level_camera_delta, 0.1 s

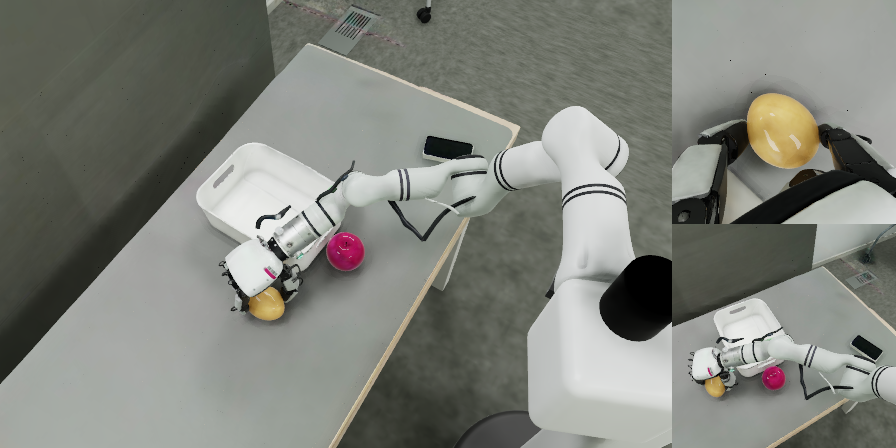R -145 1109 509, -8 100 -3, -93 -8 -36, 64, tips 36 28 149, 36 117 157, 9 70 85, -9 71 80, -29 73 76. Camera 1143, 0 85 53, 100 0 0

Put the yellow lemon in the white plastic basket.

R500499500500500500457t500500500
